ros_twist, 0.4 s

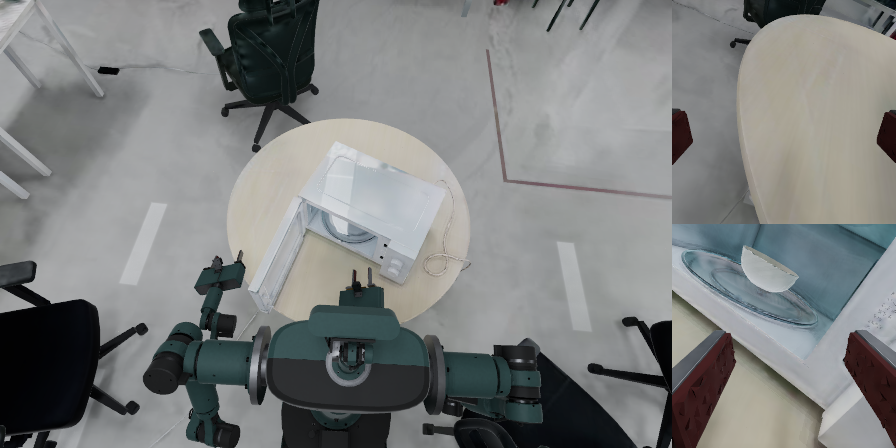R 369 -61 90, 100 -2 -6, 1 -88 47, 49. L 395 414 105, 92 0 -40, 14 -94 31, 86. Camera -115 38 1358, 47 0 -88, 5 -100 2

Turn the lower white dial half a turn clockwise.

right_twist: {linear: {x: -0.076, y: -0.209, z: -0.026}, angular: {x: -0.11, y: -0.13, z: -0.40}}
right_gripper: {position: 0.050}
left_twist: {linear: {x: 0.000, y: 0.000, z: 0.000}, angular: {x: 0.00, y: 0.00, z: 0.00}}
left_gripper: {position: 0.086}
